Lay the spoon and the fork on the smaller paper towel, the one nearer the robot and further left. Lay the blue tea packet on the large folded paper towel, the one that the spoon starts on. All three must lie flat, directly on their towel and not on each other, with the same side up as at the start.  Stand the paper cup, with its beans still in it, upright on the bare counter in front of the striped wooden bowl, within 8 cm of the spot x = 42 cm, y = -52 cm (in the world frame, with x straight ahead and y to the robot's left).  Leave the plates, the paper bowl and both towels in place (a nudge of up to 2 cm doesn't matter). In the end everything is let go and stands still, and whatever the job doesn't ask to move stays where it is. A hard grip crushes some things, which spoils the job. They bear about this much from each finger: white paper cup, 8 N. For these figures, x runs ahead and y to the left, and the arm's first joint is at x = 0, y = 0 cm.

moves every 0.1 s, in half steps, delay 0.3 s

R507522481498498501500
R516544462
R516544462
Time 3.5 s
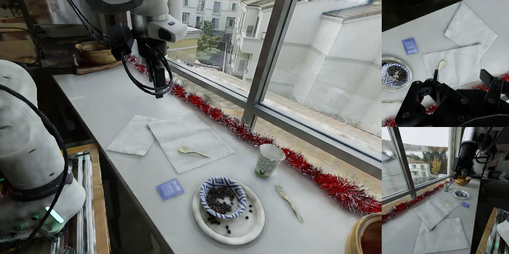C536 R476567387501599517464485592088e379477309

R524554449496494499500
R529560443493490498500
R533568436493488496500
R526554448493490498500
R525556446493490498500
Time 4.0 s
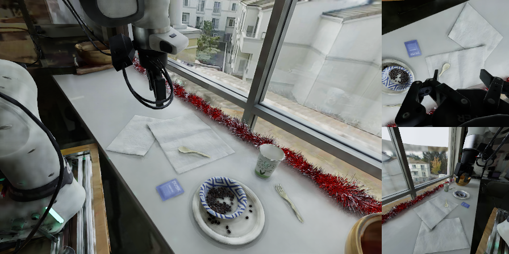C536 R477575381500599515463486592088e380476309

R527558444493490498500
R531566436493490498500
R525554446494490500500
R525556446494490500500
R529560443494490500500
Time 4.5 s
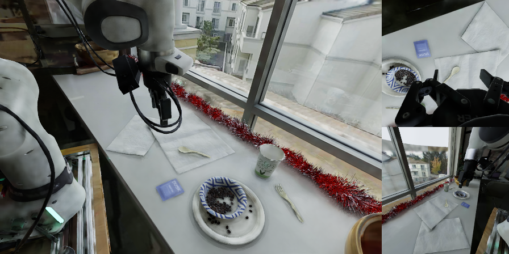C536 R481587370501599511459490591088e384474313

R531568436491488499500
R525556446494490500500
R524562447494490500500
R526566448494490500500
R528576441492488500500
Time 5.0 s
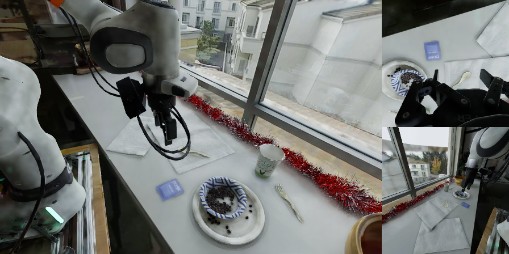C536 R485598361501600507455494589088e391471317

R521562452492490500500
R520570456492490502500
R519576461492490500500
R521588460492488500500
R517574466494490502500
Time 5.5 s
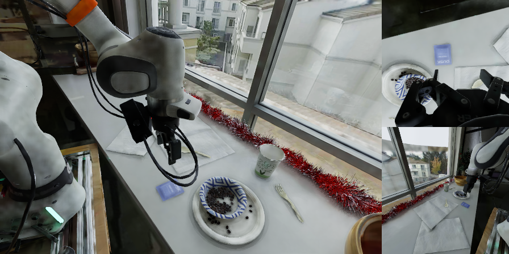C536 R487608354500600504452497588088e402468322

R513574473494492502500
R514570479496494501500
R516566483
R514560483
R515552487
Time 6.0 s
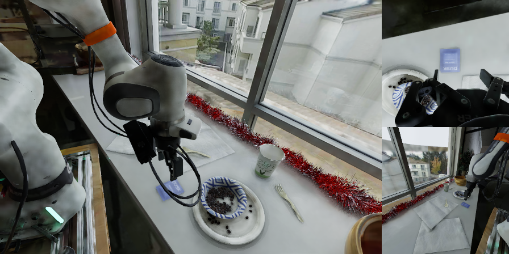C536 R488622350500600501449500586088e419468328

R516536491
R517528493
R515524495
R514524498
R512524498
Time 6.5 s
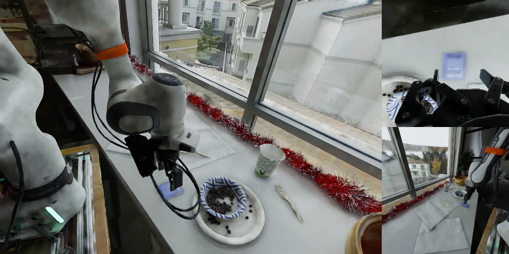C536 R489629348500600500449500586088e430469332

R510524499
R511524501
R511520501
R511514503
R512508505
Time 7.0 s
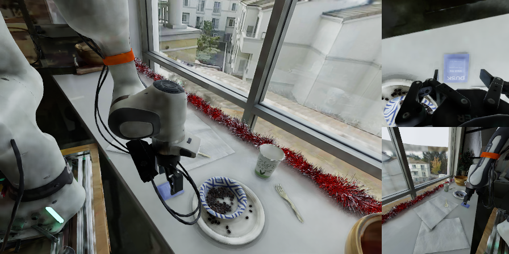C536 R489633348500600500449500586088e435471334

R510504505
R510502505
R507502504
R505502503
hold
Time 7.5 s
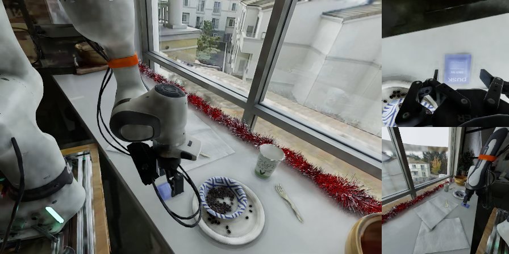C536 R490634348500600500448500585088e438472336

hold
hold
hold
R500508500500500500484
R500514500500500500484
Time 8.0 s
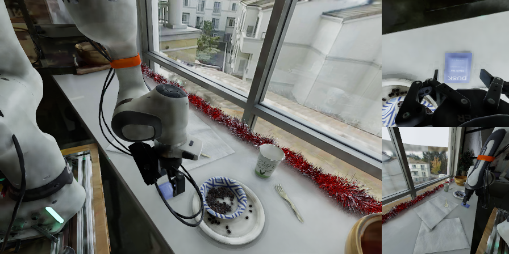C536 R490635348500600500448500585088e439472336

R500520500500500500488
R500524500
R501524498
R503522495
R505518494
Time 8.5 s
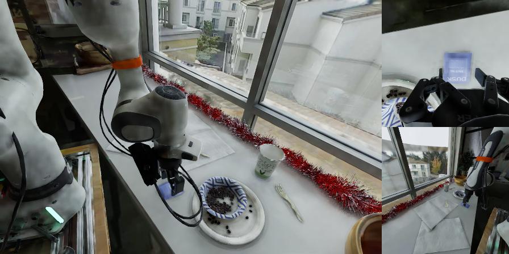C536 R490637349500600500447500585072e441473337

R505514494
R505508494
R503504495
R503502495
R503500495
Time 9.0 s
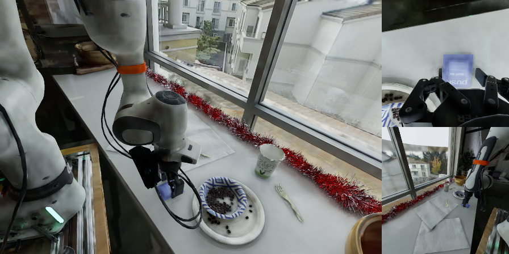C536 R490640349500600500447500585072e445475339

R503500495
R503500495
R501500496
hold
hold
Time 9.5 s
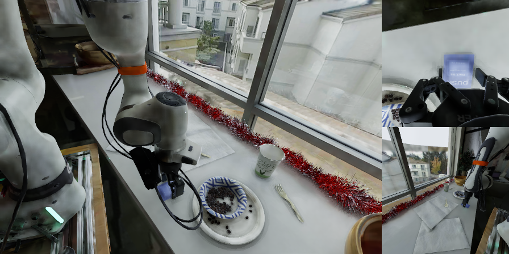C536 R490640349500600500448500585072e445475339

hold
R498500501500502500481
R500500500500502500481
R500500500500502500484
R500500500500502500494
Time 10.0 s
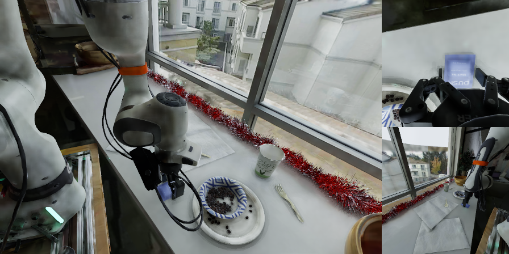C536 R491640348500600500448500585069e445475338

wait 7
R500488500
R500476500
R500454500500502500460
R498432501500502500460
R492422502501502502460
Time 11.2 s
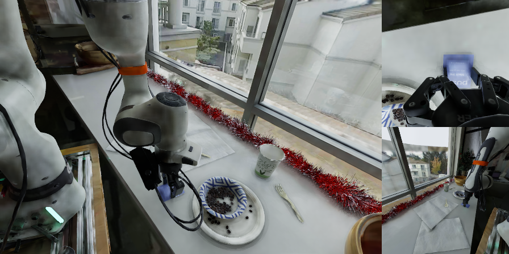C536 R491640348500600500448500585054e443474337

R487420504
R482438503
R478458503
R477476501
R477486501
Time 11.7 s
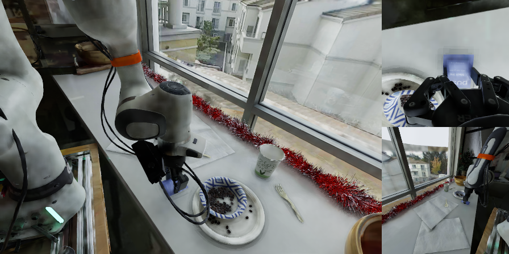C536 R493631348501600500447500585054e436471335

R481490500
R484490501
R486490502
R490492501
R494494502
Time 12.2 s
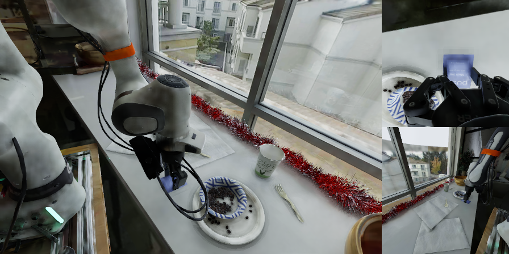C536 R492629348500600500447500585054e431469332

hold
hold
hold
R502504499
R502504499
